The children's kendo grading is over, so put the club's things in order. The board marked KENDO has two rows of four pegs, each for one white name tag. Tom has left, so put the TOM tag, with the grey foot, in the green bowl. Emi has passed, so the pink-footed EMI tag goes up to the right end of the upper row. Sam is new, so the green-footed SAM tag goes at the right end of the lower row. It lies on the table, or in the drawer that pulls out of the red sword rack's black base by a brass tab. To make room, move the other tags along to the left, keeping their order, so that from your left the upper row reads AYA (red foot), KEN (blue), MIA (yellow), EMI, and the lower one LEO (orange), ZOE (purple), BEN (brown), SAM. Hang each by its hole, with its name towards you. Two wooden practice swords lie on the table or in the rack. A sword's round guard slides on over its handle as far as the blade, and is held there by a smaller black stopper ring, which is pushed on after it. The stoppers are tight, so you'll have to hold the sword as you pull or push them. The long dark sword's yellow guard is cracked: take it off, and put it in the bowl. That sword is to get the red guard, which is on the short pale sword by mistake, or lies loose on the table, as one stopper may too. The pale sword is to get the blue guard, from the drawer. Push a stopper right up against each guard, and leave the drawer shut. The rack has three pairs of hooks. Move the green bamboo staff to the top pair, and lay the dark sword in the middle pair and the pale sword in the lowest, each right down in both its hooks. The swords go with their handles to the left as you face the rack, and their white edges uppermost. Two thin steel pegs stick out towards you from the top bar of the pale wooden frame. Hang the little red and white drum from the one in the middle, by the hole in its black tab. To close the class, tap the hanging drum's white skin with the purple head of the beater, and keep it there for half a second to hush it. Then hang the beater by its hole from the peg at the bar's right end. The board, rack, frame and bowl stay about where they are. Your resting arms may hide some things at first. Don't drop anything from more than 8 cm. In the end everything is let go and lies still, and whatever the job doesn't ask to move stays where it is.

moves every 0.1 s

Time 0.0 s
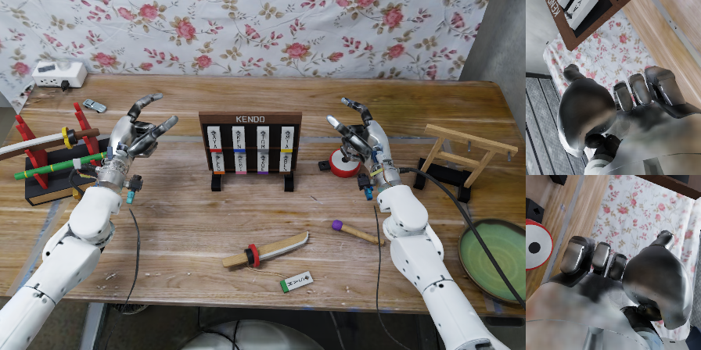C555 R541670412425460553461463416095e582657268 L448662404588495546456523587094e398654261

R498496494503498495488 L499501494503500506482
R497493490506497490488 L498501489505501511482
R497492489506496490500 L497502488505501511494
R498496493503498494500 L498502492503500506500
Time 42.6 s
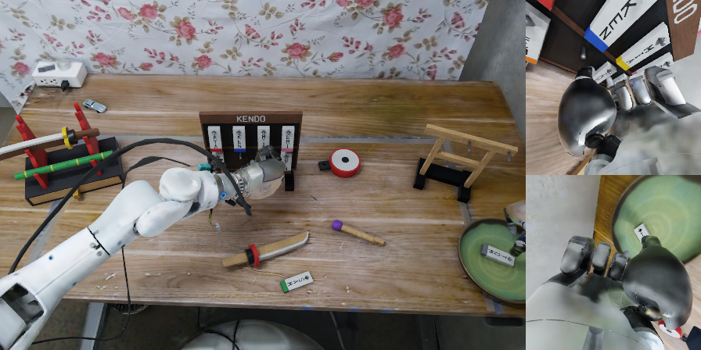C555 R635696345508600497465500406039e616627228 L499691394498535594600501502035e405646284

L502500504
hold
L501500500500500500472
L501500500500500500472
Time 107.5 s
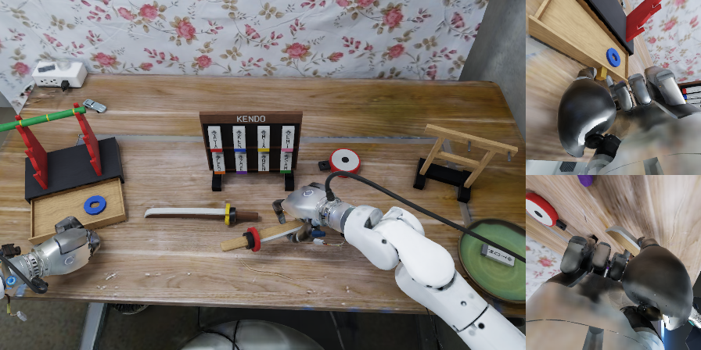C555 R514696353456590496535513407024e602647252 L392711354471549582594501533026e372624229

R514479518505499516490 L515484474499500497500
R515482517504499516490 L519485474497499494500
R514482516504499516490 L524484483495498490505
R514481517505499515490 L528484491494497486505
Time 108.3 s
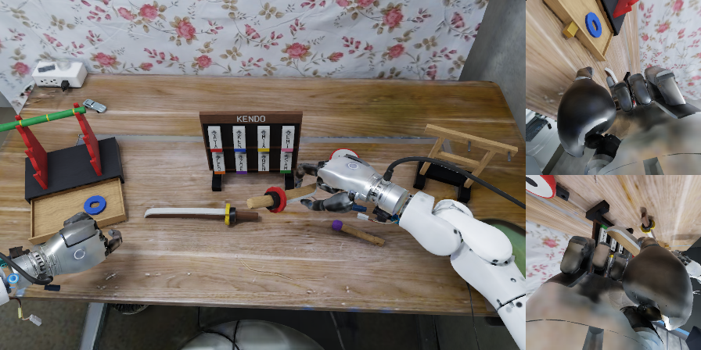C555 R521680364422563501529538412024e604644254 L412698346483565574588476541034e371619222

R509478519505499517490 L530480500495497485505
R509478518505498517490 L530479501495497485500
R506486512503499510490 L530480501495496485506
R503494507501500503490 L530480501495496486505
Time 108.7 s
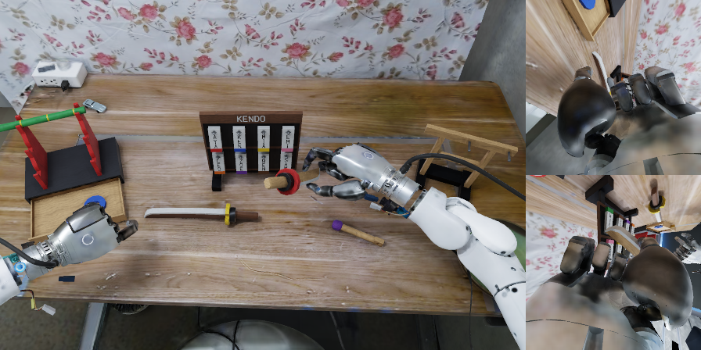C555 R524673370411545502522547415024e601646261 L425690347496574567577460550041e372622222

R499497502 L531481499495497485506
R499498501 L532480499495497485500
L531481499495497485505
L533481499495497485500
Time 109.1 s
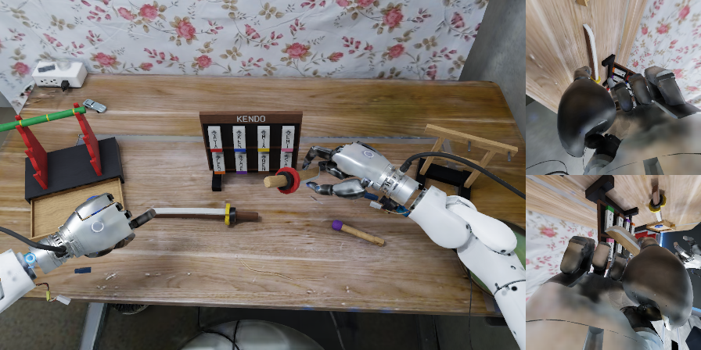C555 R524673371411545502522548415024e601646261 L437682347509578561564448557046e373625222

L532481499495497485506
L533480498495497484505
L532481499495497484505
L532481499495497484500
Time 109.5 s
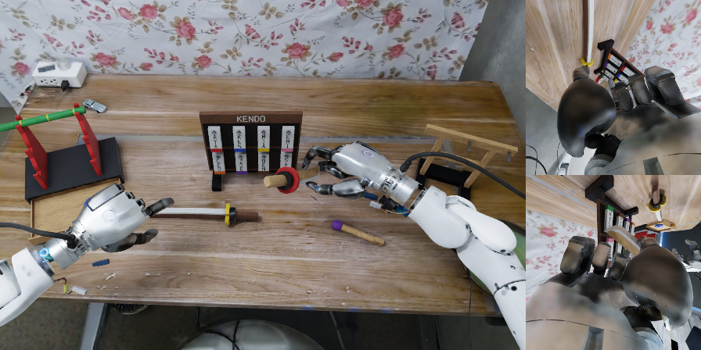C555 R524673371411545502522548415024e601646261 L449675347524579556548440564052e376630221

L533480499495497485506
L533479499495497485505
L533479498495497484506
L533479499495497484500
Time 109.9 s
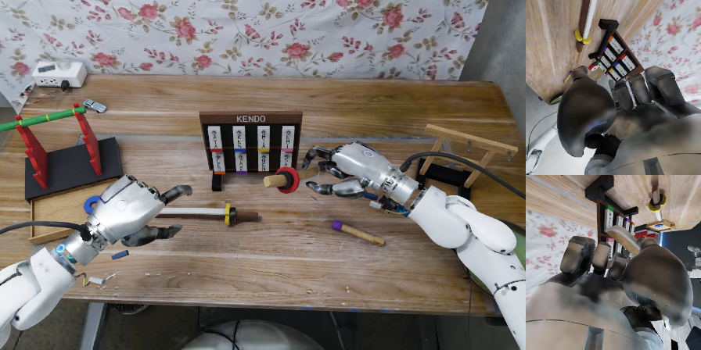C555 R524673371411545502522548415024e601646261 L461668347538577551531437572059e381637221

L534480499495497484505
L534479499496496484500
L534478498495496484506
L534478497495497483505
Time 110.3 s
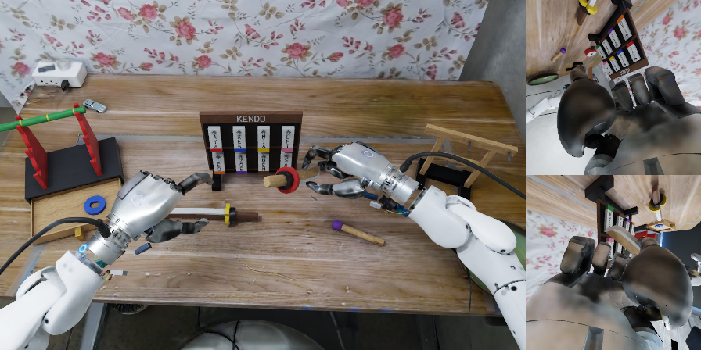C555 R524673371411545502522548415024e601646261 L473661347551571548512438578065e388645220

L534477498496497483500
L534478499495497484500
L535477498495497483500
L534475498495497483500
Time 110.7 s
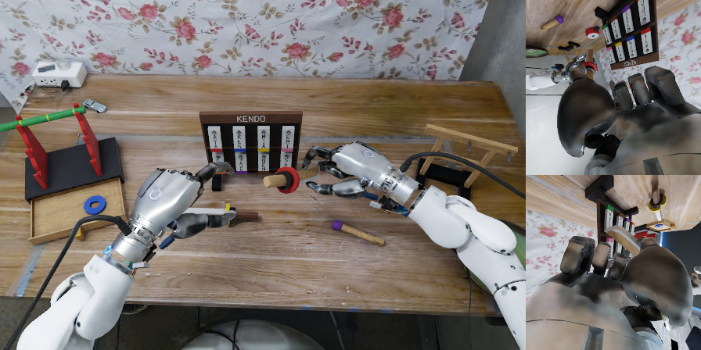C555 R524673371411545502522548415024e601646261 L485653347563562546495444582066e398653219

L534477499495497483500
L534477500496496484500
L523485499498498490500
L521493502499499493500
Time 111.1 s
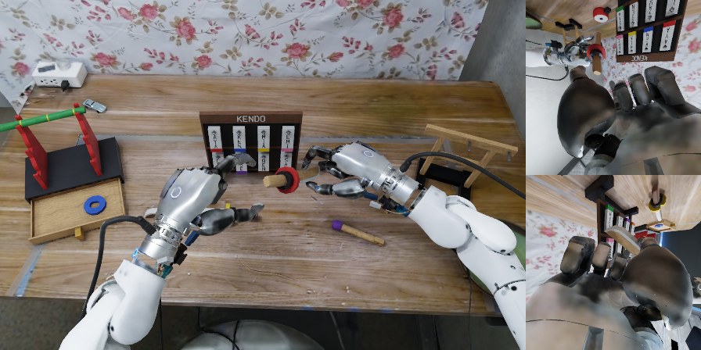C555 R524673371411545502522548415024e601646261 L495648347571553546483450585066e408659218

L518500508499499495500
L520502508499499494500
L512499505500499496500
L508502505
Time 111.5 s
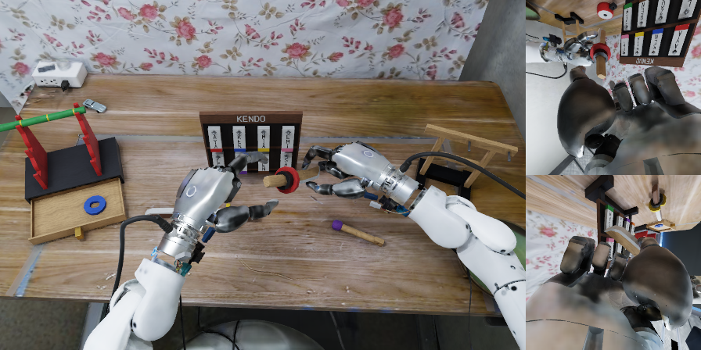C555 R524673371411545502522548415024e601646261 L501649350574550546478453586066e415662221

L506503506
L506505506
L505503505
L505502505
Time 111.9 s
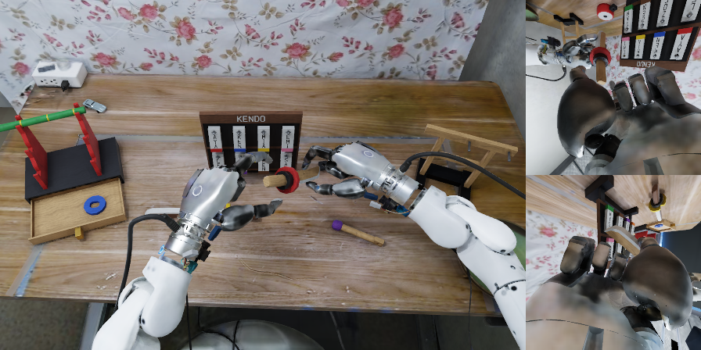C555 R524673371411545502522548415024e601646261 L503652352574550546478453586066e416663223

L505502504
L505502504
L504502504
L503499502
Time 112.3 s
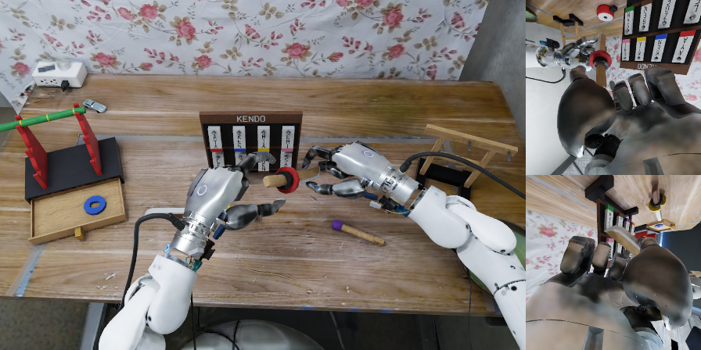C555 R524673371411545502522548415024e601646261 L505654353574550546478453586066e417664224

L501497501
L501497500
L500497501
L500497501
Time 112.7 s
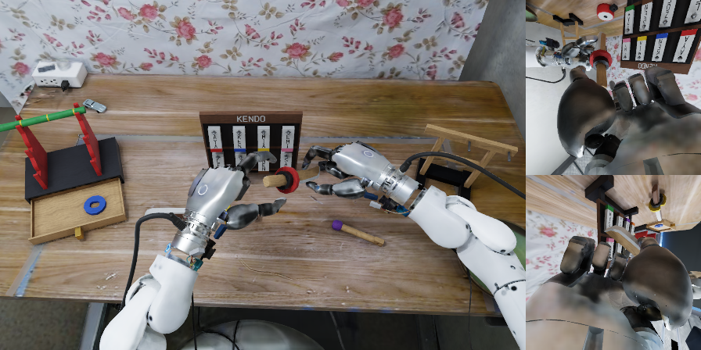C555 R524673371411545502522548415024e601646261 L505653353574550546478453586066e417664225

L500498500
hold
hold
hold
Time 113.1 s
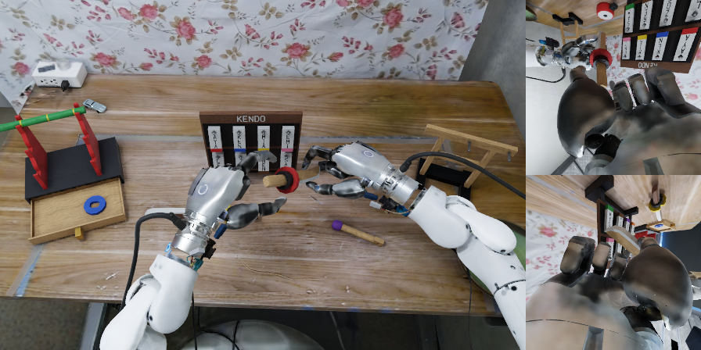C555 R524673371411545502522548415024e601646261 L505653353574549546478453585066e418664225

L503504503500499500484
L505508506500499499484
L507509505499499499494
L506507504
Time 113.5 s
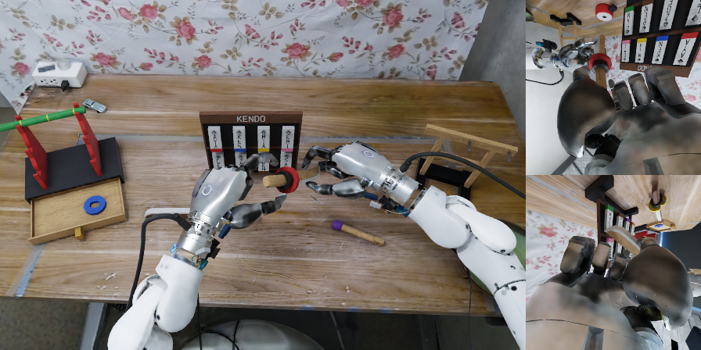C555 R524673371411545502522548415024e601646261 L506655355573549547477453585052e419665226

L506505504
L505505504
L505505504
L505505504
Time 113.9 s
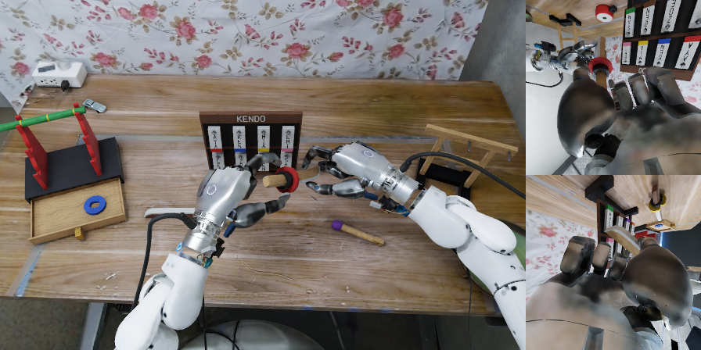C555 R524673371411545502522548415024e601646261 L508658357573549547476453585052e421665227

L504504503
L503501501500500500464
L502500500500500500464
L501500500500500500487
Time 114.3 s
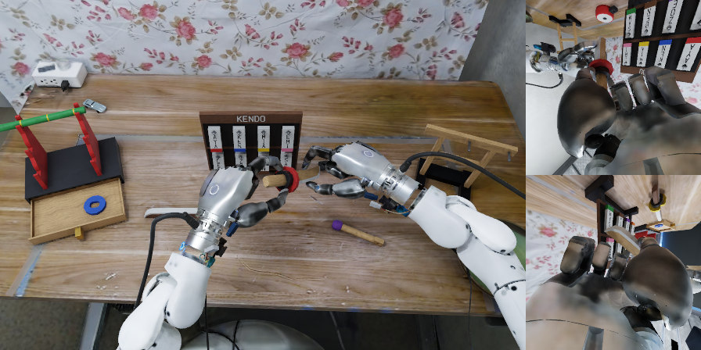C555 R524673371411545502522548415024e601646261 L509658357573549547476453585032e421665227

L501500500500500500488
L501500500500500500488
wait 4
L494493495
L489487490
L485482486
L484482486
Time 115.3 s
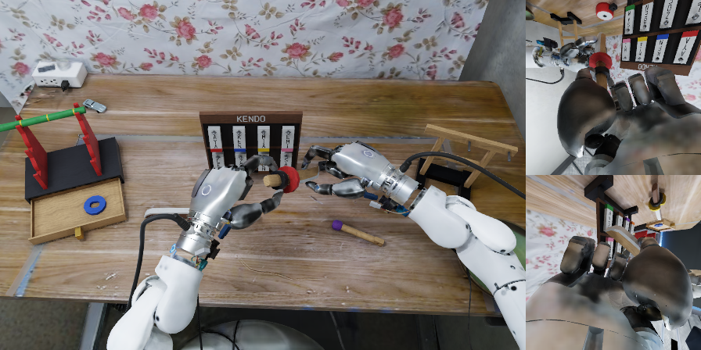C555 R524672370411545502522548415024e601646261 L506653354573549547476453585032e419664224

L483482486
L483483486
L484482486
L484483486
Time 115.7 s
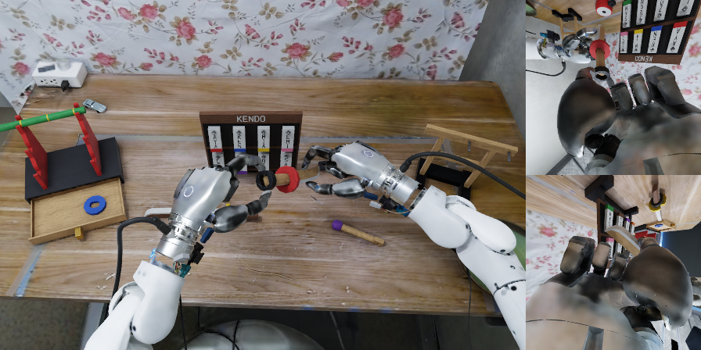C555 R524673371411545502522548415024e601646261 L500647349573549547476453585032e415662219

L480493487498501503490
L476505489495501505490
L477519494494501508490
L479528498493501510490
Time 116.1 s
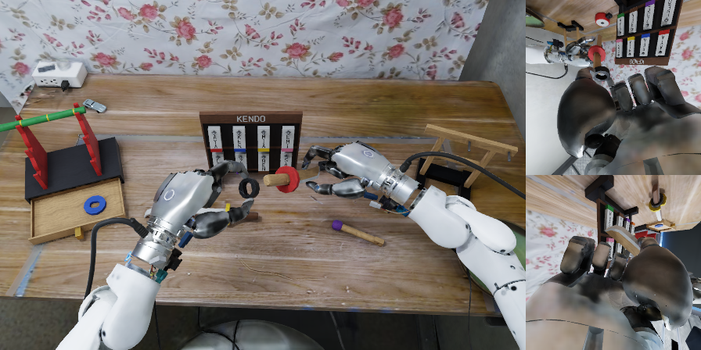C555 R524673371411545502522548415024e601646261 L492649345570557543481457588032e408658215

L480533501492501510490
L480533502492501510490
L481534502493501510490
L481533501493501510490
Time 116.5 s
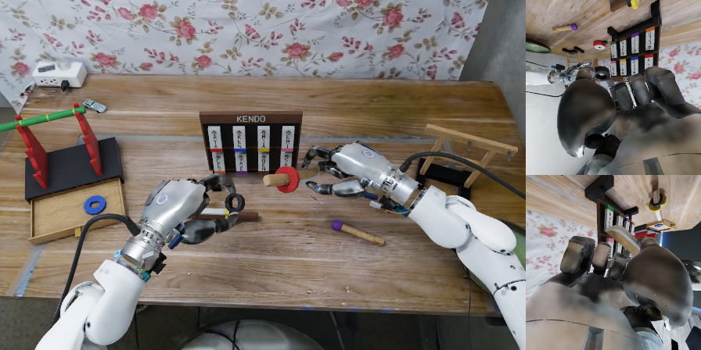C555 R524673371411545502522548415024e601646261 L486660345564568536487464592032e403655215

L481533501492501510490
L480533502492501510490
L480532503493501509490
L480532503493501509490
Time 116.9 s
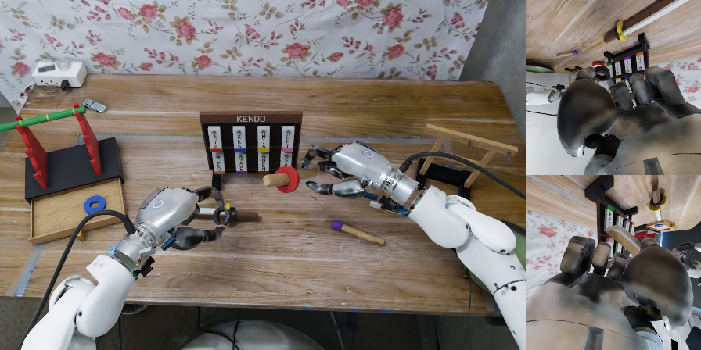C555 R524673371411545502522548415024e601646261 L478675346554580526493474596032e398653218

L481532502493501510490e485493513
L481531503493501510490e485493515
L482532502492502510490
L482532502492502510490
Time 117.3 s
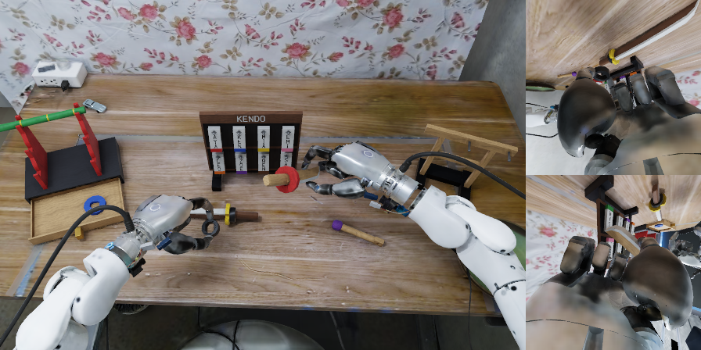C555 R524673371411545502522548415024e601646261 L471688346543589516497484599032e393651223

L482531503493501510490
L482531503493501509490
L482532502493501509490
L483530502493501509490
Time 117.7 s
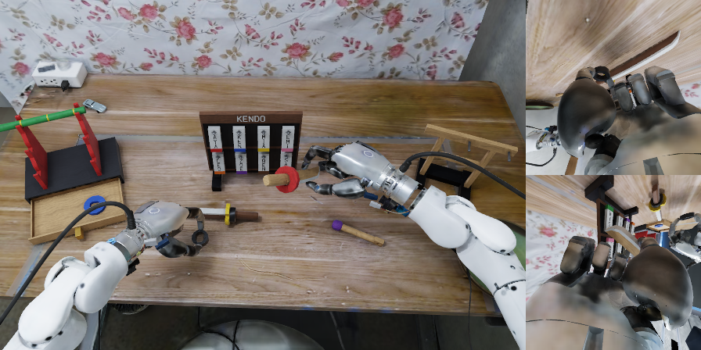C555 R524673371411545502522548415024e601646261 L464700347532595506500494600032e391650228

L489519501495501506490
L493516502497501504490
L494517501498501503490
L494519500498501503490
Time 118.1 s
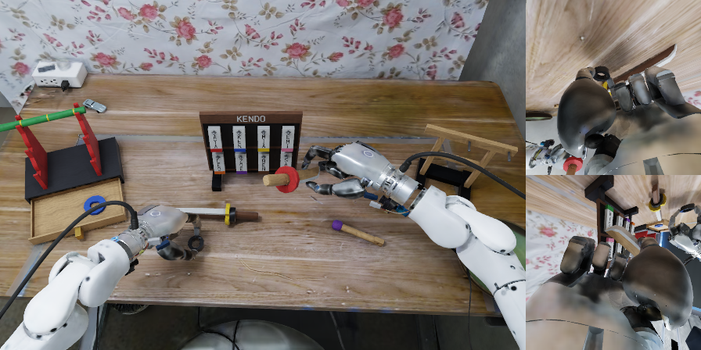C555 R524673371411545502522548415024e601646261 L462707347528596501501498600032e391651231

L496514500
L498511500
L499510500
L499509500
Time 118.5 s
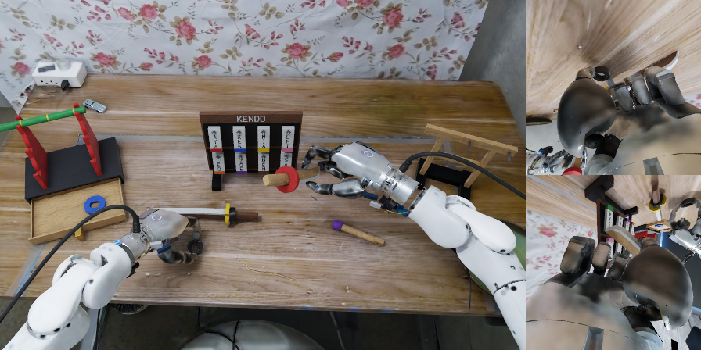C555 R524673371411545502522548415024e601646261 L461712347526597500502499600032e391651232

L500508500
L500508500
L500508499
L499507500
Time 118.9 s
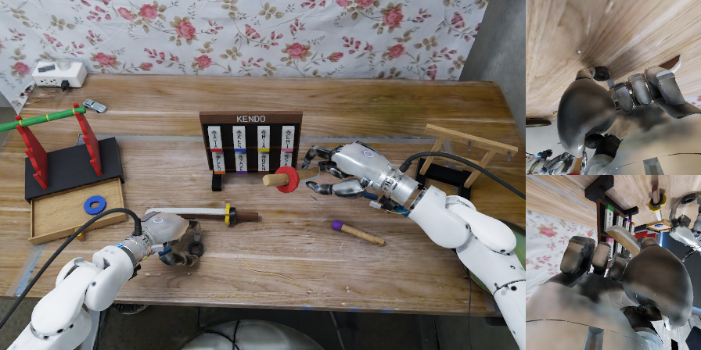C555 R524673371411545502522548415024e601646261 L461715347526597500502499600032e391651232

L500504500
hold
hold
hold
hold
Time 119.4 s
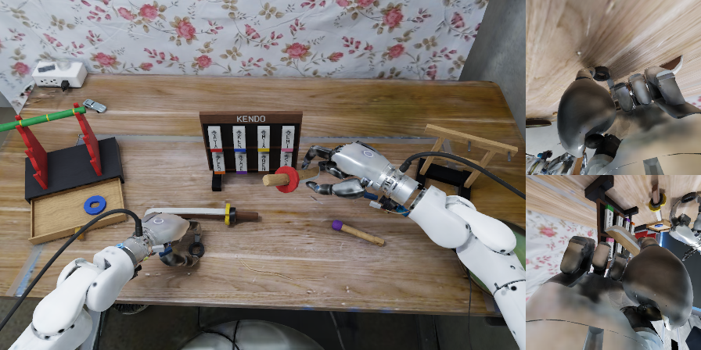C555 R524673371411545502522548415024e601646261 L461715347526597500502499600032e392652232

L499500500499500501520
L499500500499500501520
L500500500500500500513
hold
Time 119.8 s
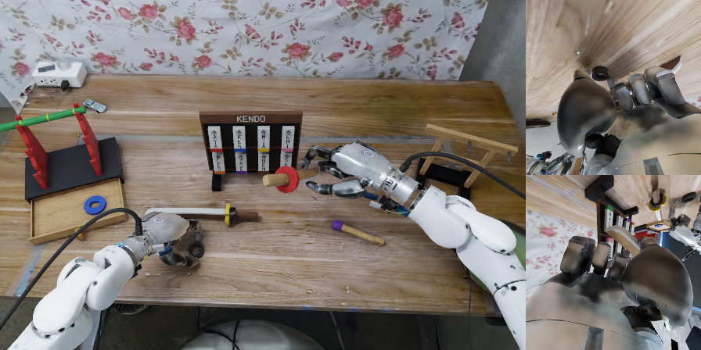C555 R524673371411545502522548415024e601646261 L460715347526597500502499600045e392652233

hold
hold
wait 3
L500488499
L500476500
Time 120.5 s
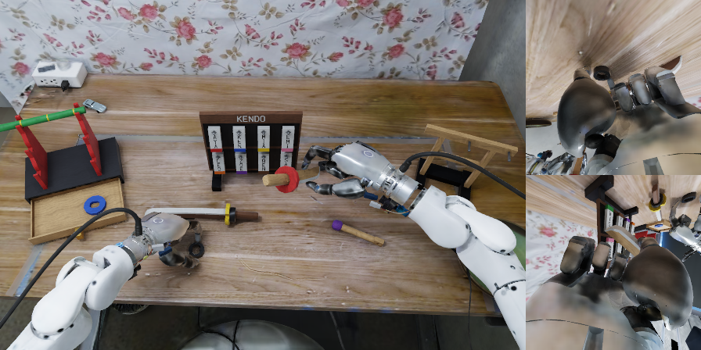C555 R524673371411545502522548415024e601646261 L461713347526597499502500600045e391651232

L504461502503501498505
L508455502506503497505
L515452501509505494510
L520451500512506492508
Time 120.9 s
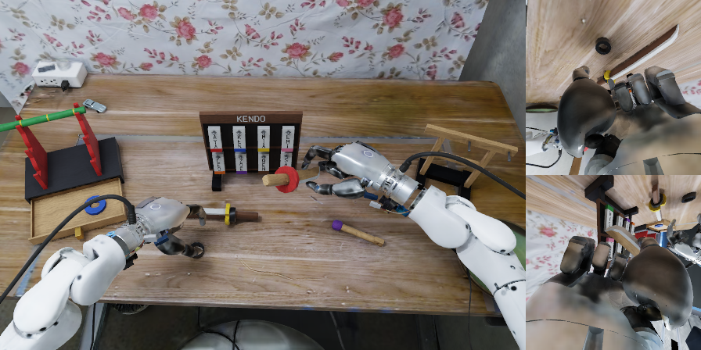C555 R524673371411545502522548415024e601646261 L466696347532594507506491599054e389649231

L521450500513507492512
L521451499512507492509
L522451500513507491512
L523451500513507491508
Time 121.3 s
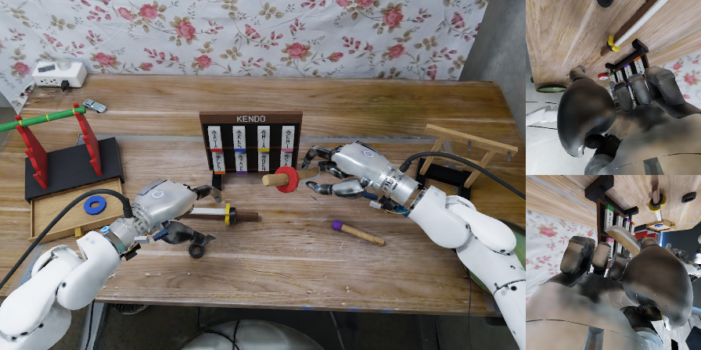C555 R524673371411545502522548415024e601646261 L474678347543589518513474596067e388647229

L523455500513508490508e497498503
L524457501514508490505e499500506
L523463502514507491500
L524467501514507491500
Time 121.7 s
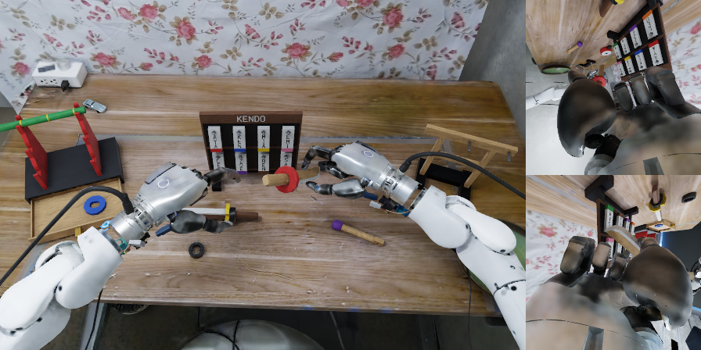C555 R524673371411545502522548415024e601646261 L485660347558576530519452586074e388648231

L525469501514508490500
L525470502513508490500
L526476505512507491500
L528480507512507491500
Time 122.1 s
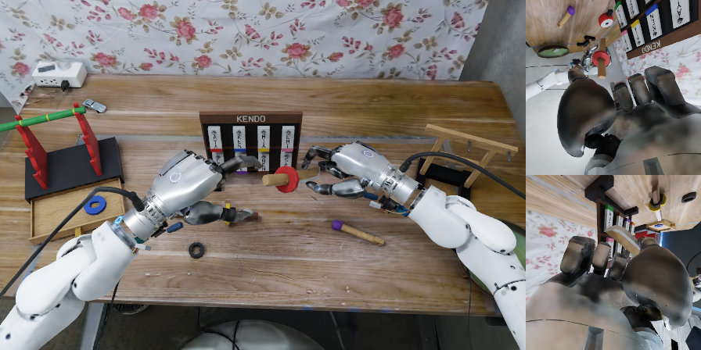C555 R524673371411545502522548415024e601646261 L495649347570562535521435573074e391652237

L518489506507504495500
L513501510503501498500
L513508511
L514510511
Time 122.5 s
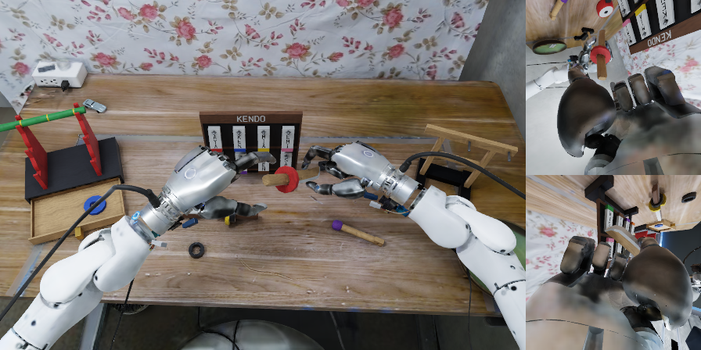C555 R524673371411545502522548415024e601646261 L500650350573558536520431570074e395655242

L509503506
L506503506
L506504506
L506506506
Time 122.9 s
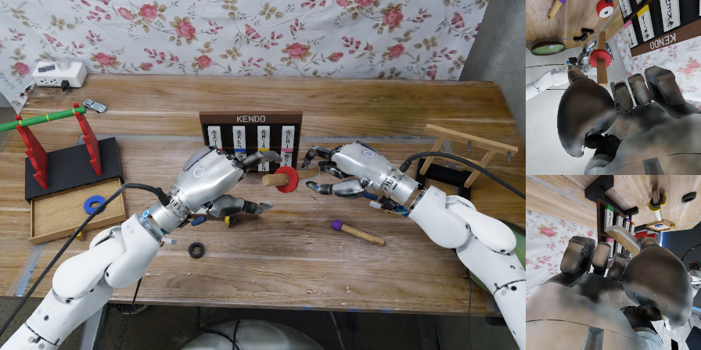C555 R524673371411545502522548415024e601646261 L503653353573558536520431570074e398656244

L506504505
L505503504
L505503504
L505503504
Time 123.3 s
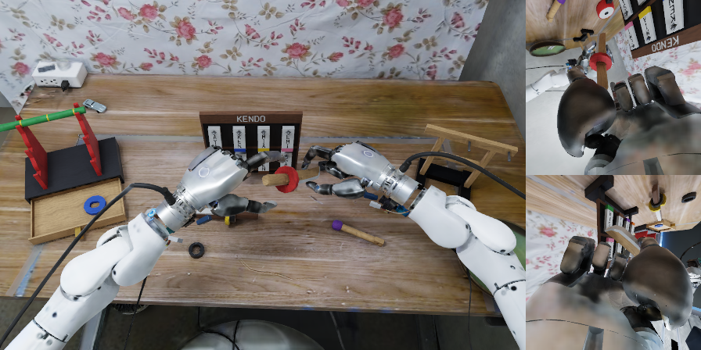C555 R524673371411545502522548415024e601646261 L505655355573558536520431570074e399657246

L504502504
L502500502
hold
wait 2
L504503504501502499492
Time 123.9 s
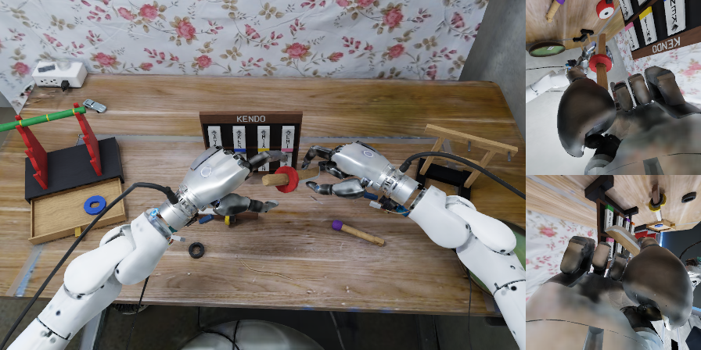C555 R524673371411545502522548415024e601646261 L506655355574557536520431569073e400658247

L507507507501503499492
L506508509
L505504507501501501500
L504503505
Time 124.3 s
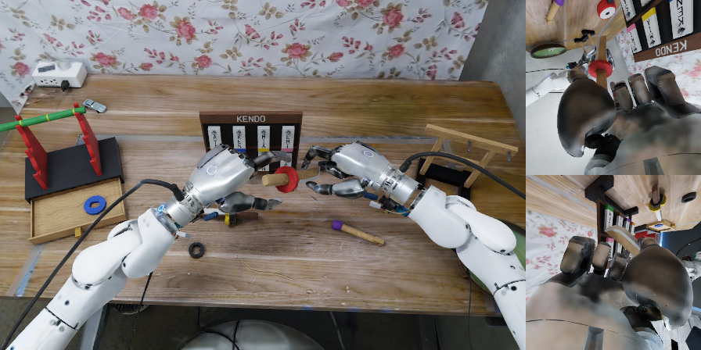C555 R524673371411545502522548415024e601646261 L508658358574557535522430568069e402658251

L504503504
L505504504
L505504504
L504504504
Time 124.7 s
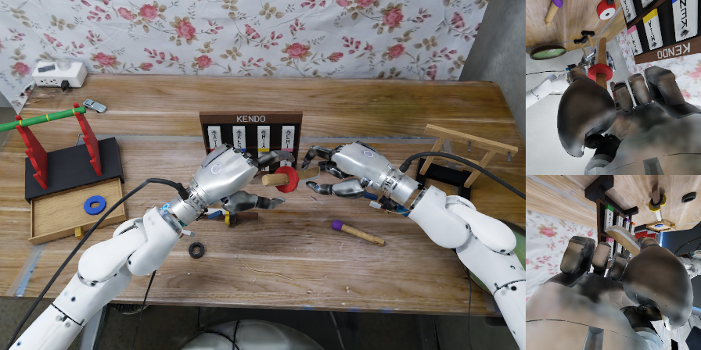C555 R524673371411545502522548415024e601646261 L509660359574557535522430568069e403658253

L503502502500500499465
L502500500500500499465
L501499500500501500487
L500499500500500500488
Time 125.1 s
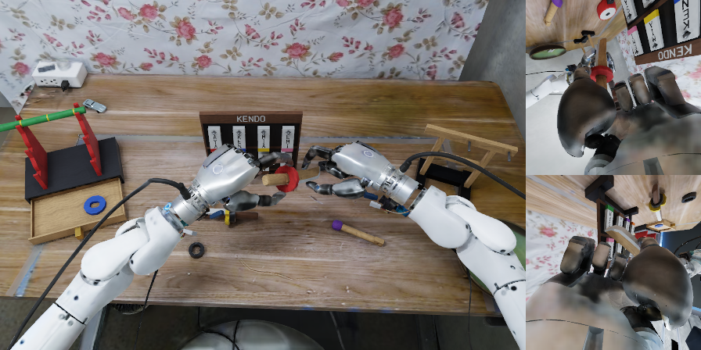C555 R524673371411545502522548415024e601646261 L510661360574557535522430568048e404659254

L500499500500500500488
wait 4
L495494496
L490488491
L486484489
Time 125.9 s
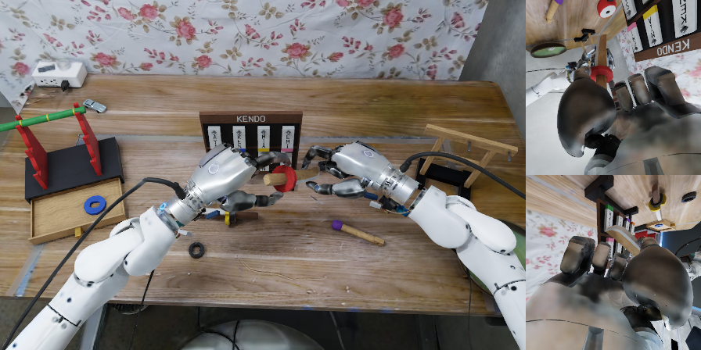C555 R524673371411545502522548415024e601646261 L508657358575557534522430568048e401658252

L485485488
L485486489
L485487489
L484487489
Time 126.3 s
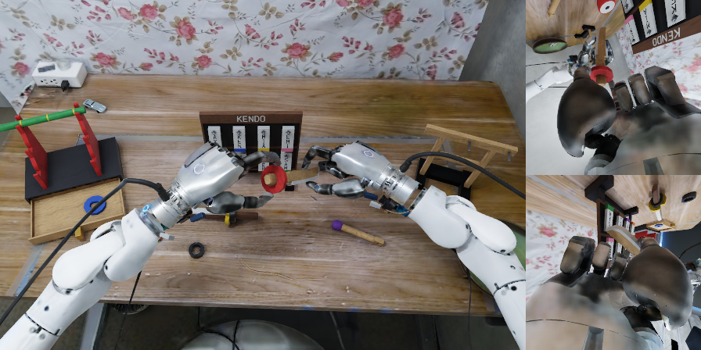C555 R524673371411545502522548415024e601646261 L503651353575557534522430568048e397655247

L484487489
L485487490
L485487490
L482495487498500503490
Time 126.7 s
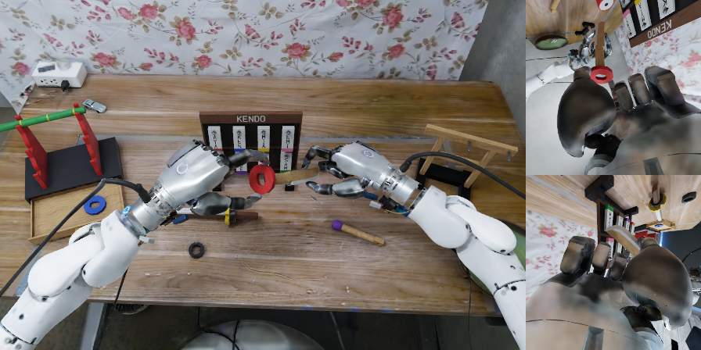C555 R524673371411545502522548415024e601646261 L497645348575557534522430568048e392652242

L480503484496500505490
L483519486494500508490
L486530489493500510490
L488535492493501510490
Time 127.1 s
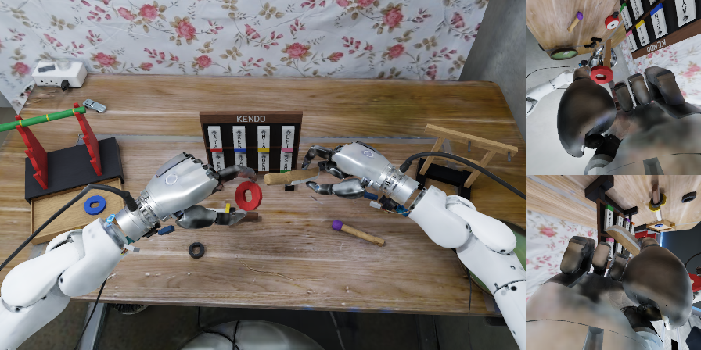C555 R524673371411545502522548415024e601646261 L492652343568567529530439573048e386647237

L489533492493501509490
L489534493492500509490
L488534494492500510490
L489534495492501510490
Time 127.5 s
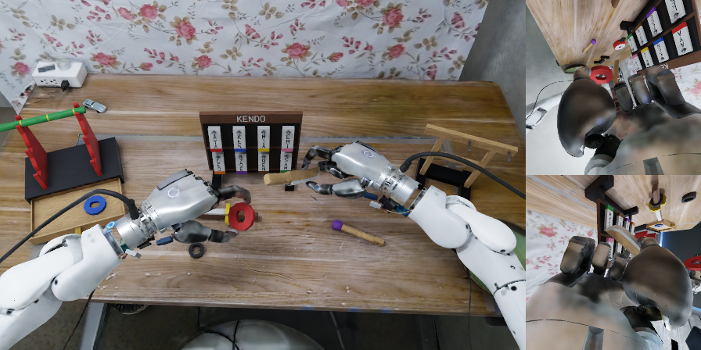C555 R524673371411545502522548415024e601646261 L488665340560578520538451579048e383644237

L490534497492501510490
L491535500492500510490
L492534502493500509490
L493534505492501509490
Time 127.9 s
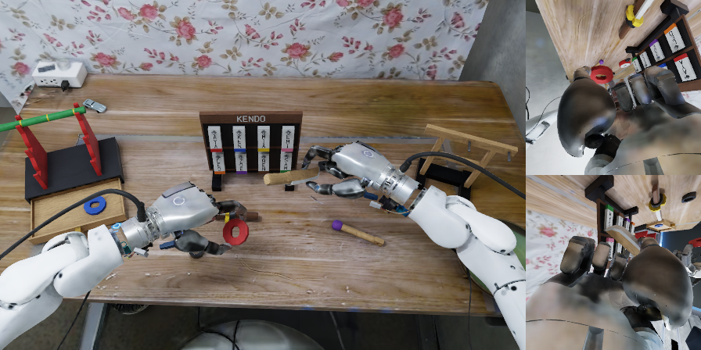C555 R524673371411545502522548415024e601646261 L485677339550586512543463583048e382643239

L493534507492501510490e500499519
L494532510493501510490
L495532510493501509490
L496532512493500509490
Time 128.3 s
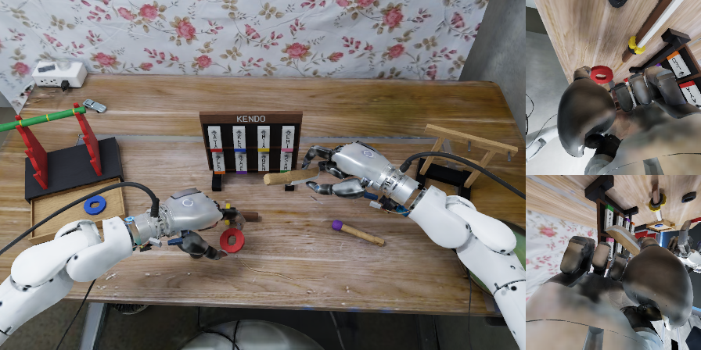C555 R524673371411545502522548415024e601646261 L482691342538592500548480585048e383643247

L497531513493500509490
L498530513493501509490
L498528513494501508490
L500517510496500505490
